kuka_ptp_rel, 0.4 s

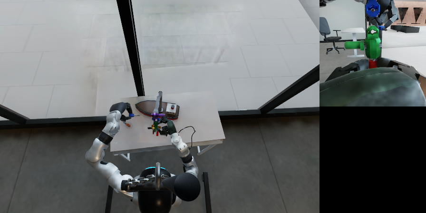R joints -26 -19 13 -26 27 56 -15, 318 -4 199, 14 99 0, 99 -14 -1, 12, tips -28 77 130, -23 91 128, -57 44 58. L joints -86 69 -70 7 -29 38 -21, 365 145 252, -13 -58 -80, 99 -13 -7, 16, tips 21 67 120, 22 87 124, 50 34 46. Camera 26 -8 1100, 42 -2 -91, -2 -100 1

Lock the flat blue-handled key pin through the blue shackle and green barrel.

R: GRIP(0.0)
L: PTP_REL {A1 -3.70, A2 -2.43, A3 0.47, A4 -1.15, A5 0.20, A6 -2.09, A7 -3.91}
L: GRIP(0.0)
